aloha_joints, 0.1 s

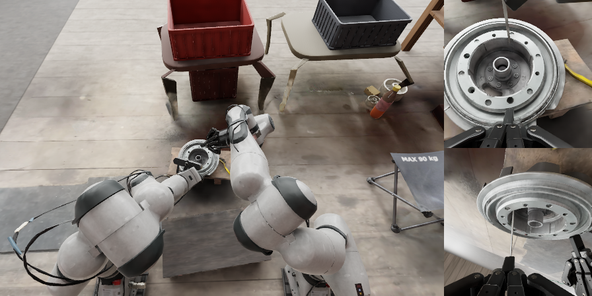R joints -84 -43 106 -122 109 107 37, 501 66 228, 6 81 -59, -93 -17 -32, 3. L joints 69 -28 -114 -165 2 213 -41, 400 105 136, 64 -21 -74, -30 -95 1, 0. Camera -137 -19 1177, 55 0 -84, 1 -100 1
[1.200, -0.486, -1.983, -2.882, 0.037, 3.716, -0.719, 0.00, -1.467, -0.757, 1.850, -2.123, 1.909, 1.859, 0.648, 0.03]

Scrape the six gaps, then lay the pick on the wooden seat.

[1.202, -0.495, -1.992, -2.881, 0.033, 3.703, -0.725, 0.00, -1.449, -0.743, 1.829, -2.128, 1.894, 1.864, 0.661, 0.00]
